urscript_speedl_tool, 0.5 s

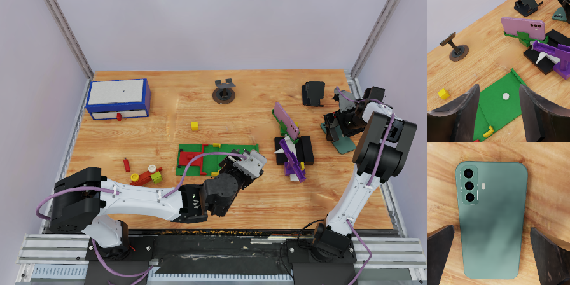R 448 939 611, -18 87 46, 93 0 37, 87. L 73 729 402, 50 9 86, 80 32 -50, 42. Camera 958, -2 85 52, 100 2 0

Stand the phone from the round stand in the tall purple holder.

speedl(in_tool([-0.002, 0.000, 0.003, 0.00, 0.00, 0.00]), a=5) # right
rq_move(121) # right
speedl(in_tool([0.000, 0.000, 0.000, 0.00, 0.00, 0.00]), a=5) # left
rq_move(135) # left
